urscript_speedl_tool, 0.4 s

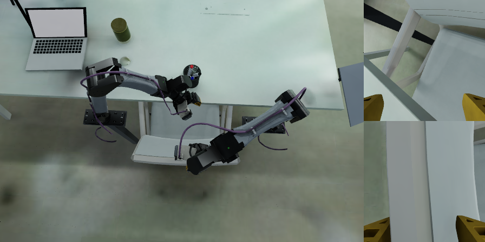R 28 853 68, -49 87 -4, 9 10 99, 50. L 50 985 330, 61 75 -26, -78 51 -37, 70. Camera 1028, 0 97 26, 100 0 0

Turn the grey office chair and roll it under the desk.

speedl(in_tool([0.010, 0.076, 0.001, 0.00, 0.00, 0.03]), a=5) # right
rq_move(126) # right
speedl(in_tool([-0.028, 0.035, -0.107, -0.04, -0.09, -0.31]), a=5) # left
rq_move(63) # left
